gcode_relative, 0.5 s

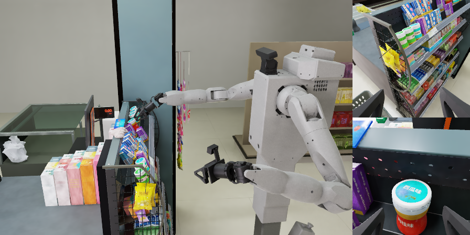R 791 -487 117, 80 21 -56, 18 -98 -11, 68. L 519 403 200, 58 -74 -34, -79 -62 1, 65. Base. Camera 761 1517 846, -11 -93 -34, -99 12 0

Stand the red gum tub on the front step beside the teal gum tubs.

T1 G91 G1 X-3.0 Y7.2 Z0.4 A-10.3 B-1.2 C-19.0 S68.2
T2 G91 G1 X0.0 Y0.0 Z0.0 A0.0 B0.0 C0.0 S66.0
